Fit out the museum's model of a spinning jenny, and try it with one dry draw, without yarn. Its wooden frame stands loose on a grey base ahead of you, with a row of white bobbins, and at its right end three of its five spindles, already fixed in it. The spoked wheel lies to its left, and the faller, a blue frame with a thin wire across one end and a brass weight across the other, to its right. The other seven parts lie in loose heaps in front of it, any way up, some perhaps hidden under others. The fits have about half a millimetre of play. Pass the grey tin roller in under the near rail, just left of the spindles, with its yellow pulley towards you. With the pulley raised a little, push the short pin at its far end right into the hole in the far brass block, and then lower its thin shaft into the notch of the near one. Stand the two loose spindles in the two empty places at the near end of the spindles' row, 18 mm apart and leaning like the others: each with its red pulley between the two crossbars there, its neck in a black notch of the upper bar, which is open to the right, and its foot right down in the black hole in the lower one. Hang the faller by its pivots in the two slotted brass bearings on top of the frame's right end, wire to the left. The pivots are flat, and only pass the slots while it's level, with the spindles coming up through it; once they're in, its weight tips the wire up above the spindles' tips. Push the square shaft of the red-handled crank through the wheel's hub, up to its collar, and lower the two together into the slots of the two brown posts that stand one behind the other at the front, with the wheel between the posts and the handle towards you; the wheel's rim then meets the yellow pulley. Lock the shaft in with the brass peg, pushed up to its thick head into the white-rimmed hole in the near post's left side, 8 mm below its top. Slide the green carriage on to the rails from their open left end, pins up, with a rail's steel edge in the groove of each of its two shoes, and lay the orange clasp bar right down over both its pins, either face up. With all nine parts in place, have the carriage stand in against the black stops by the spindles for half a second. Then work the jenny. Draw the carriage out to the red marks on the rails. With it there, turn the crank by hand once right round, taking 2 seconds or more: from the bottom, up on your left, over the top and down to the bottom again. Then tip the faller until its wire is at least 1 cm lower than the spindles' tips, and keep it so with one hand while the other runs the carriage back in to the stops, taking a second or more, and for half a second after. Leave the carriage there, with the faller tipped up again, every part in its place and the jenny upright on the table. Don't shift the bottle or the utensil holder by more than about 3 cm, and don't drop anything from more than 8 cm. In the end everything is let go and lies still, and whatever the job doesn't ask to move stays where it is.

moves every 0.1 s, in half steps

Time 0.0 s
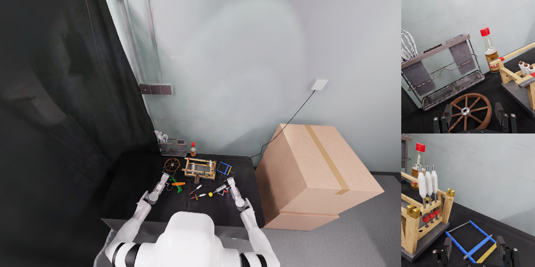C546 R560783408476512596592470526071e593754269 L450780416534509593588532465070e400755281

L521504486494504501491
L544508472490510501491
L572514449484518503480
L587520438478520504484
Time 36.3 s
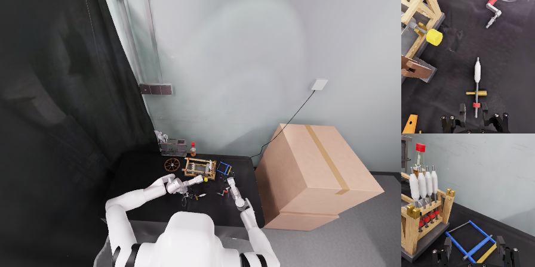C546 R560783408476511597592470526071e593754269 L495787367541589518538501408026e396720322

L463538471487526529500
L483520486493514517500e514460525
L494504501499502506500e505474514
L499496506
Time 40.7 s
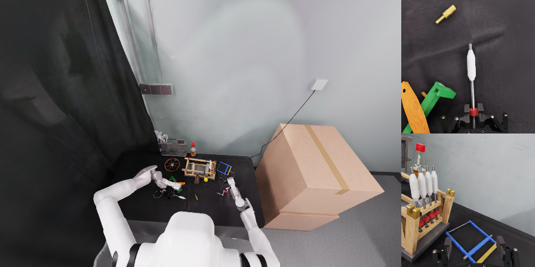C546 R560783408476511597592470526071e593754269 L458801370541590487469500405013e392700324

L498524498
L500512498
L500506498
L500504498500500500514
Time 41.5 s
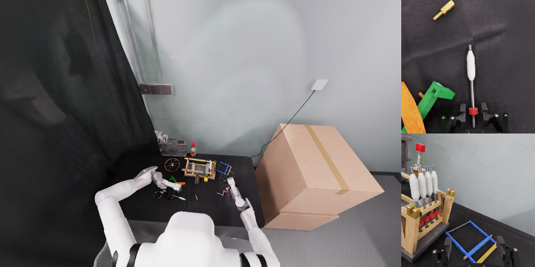C546 R560783408476511597592470526071e593754269 L458803370541590487468501405025e392700325

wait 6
L496480500
L492460503
L516444501508498517500
L546438494515498535500
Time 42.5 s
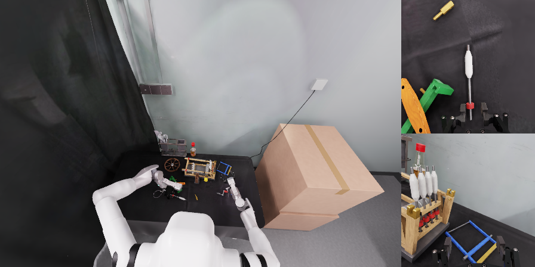C546 R560783408476511597592470526071e593754269 L458796368532594489470499405025e394696326

L586448478519502549500
L600466473521502558500
L590478472517506549500
L568484480513506535500
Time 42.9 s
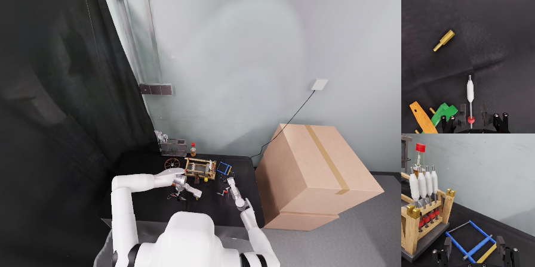C546 R560783408476511597592470526071e593754269 L475791364496600501470500405025e412688335

L533492491508502517500e556498517
L514494497
hold
L502496502
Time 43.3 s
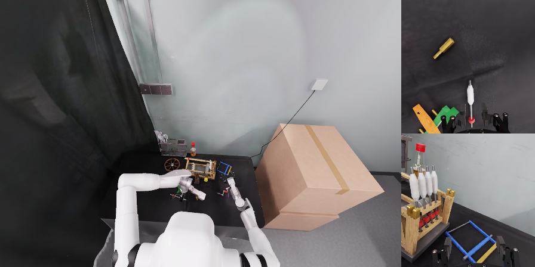C546 R560783408476511597592470526071e593754269 L477790363491600503469500405025e418688337

L502496502
L502496502
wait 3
L498514502
L498530502
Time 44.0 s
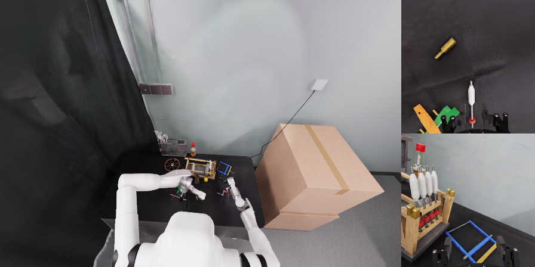C546 R560783408476511597592470526071e593754269 L477791363491600504469501405025e418689337

L496546500
L494556501
L494550499
L496544498
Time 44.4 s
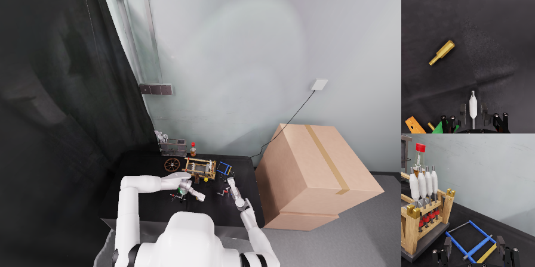C546 R560783408476511597592470526071e593754269 L477800364492600504469501405025e419694338

L498532498
L496524498
L498512498
L498506498
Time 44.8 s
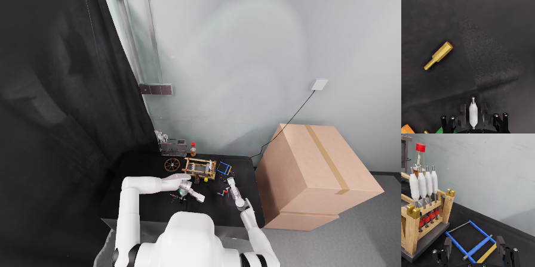C546 R560783408476511597592470526071e593754269 L476804364491600503469501405025e419697338

L500504500498500500474
L500504500498500500474
L500502498500500500486
L500502498500500500489
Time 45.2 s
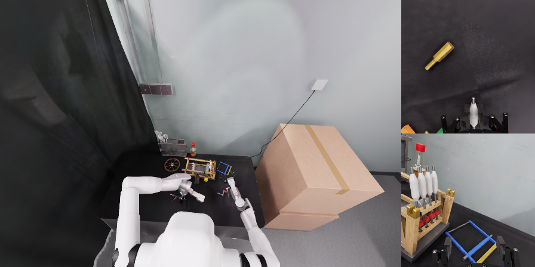C546 R560783408476511597592470526071e593754269 L476804364492600503469501405012e419697338

L500502498500500500489
L500502498498500500489
L500484498
L500466498
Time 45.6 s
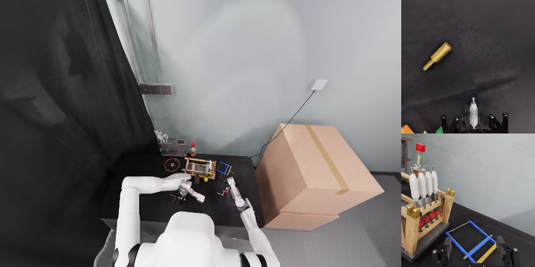C546 R560783408476511597592470526071e593754269 L476802363491600502469499405012e419695338

L500444504
L500432504
L503456506
L503482506
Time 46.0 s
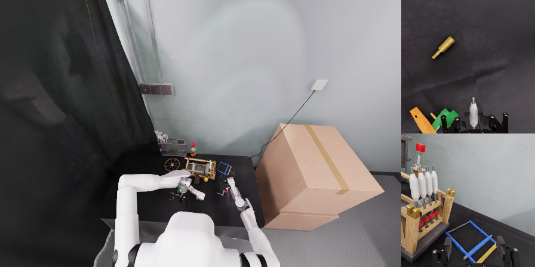C546 R560783408476511597592470526071e593754269 L476793363491600503469500405012e417690337

hold
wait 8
L518476502505490486490
L534452503507480471490
L555424503512472457490
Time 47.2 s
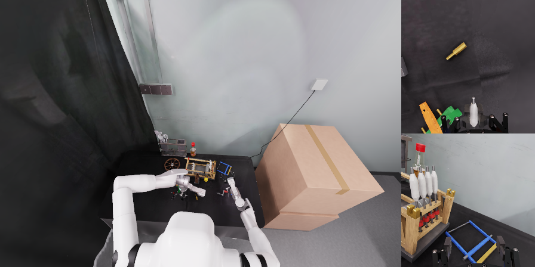C546 R560783408476511597592470526071e593754269 L481786365505600507480508402012e410691335

L567410504513464447490
L571404504513462443490
L569408506513462445490
L571412506515462444490
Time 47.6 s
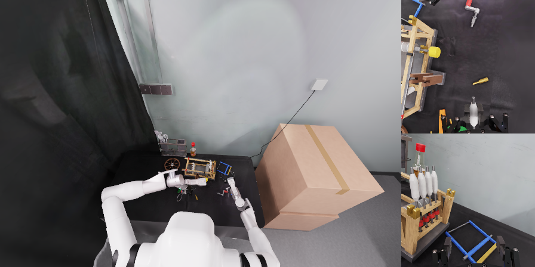C546 R560783408476511597592470526071e593754269 L496766367539589525514521403012e396703327

L571416508515462442490e472578462
L569426512513464443490e485570467
L568430520515464444490
L570444524513464445490
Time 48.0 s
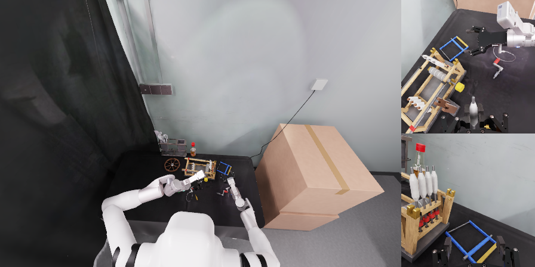C546 R560783408476511597592470526071e593754269 L510749373561563549549520415012e394719320

L575454525511464443490
L574474543511464443490
L576488557511464445490
L569516576509466449490
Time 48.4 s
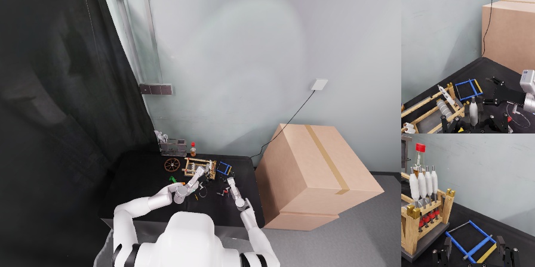C546 R560783408476511597592470526071e593754269 L525741386564529572574502433012e406735318

L570534588508470453490
L561550597506470457490
L561548597508472459490
L549578574505478471490
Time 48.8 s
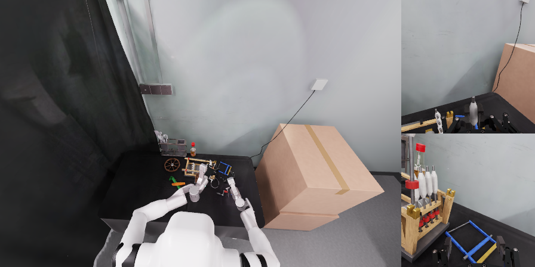C546 R560783408476511597592470526071e593754269 L536747406552504585584481449012e426746317

L537600553502484480490
L500600526499492490490
L472586507
L462554503
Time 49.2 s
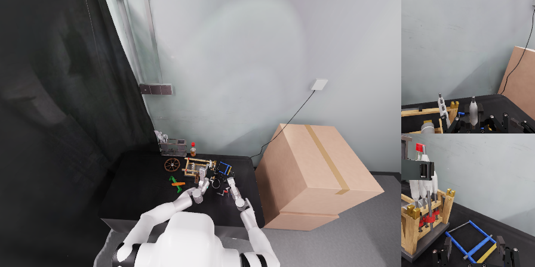C546 R560783408476511597592470526071e593754269 L535764412548500588585476453012e435749314

L468532501
L486512499
L496506496
L502500496
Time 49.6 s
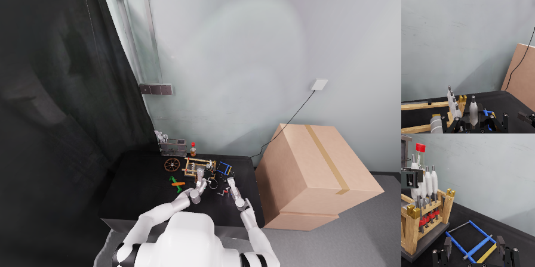C546 R560783408476512597592470526071e593754269 L532766412548500588585476454012e433750313

L502500496
hold
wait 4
L498506498498494500490
L494512499498486502490
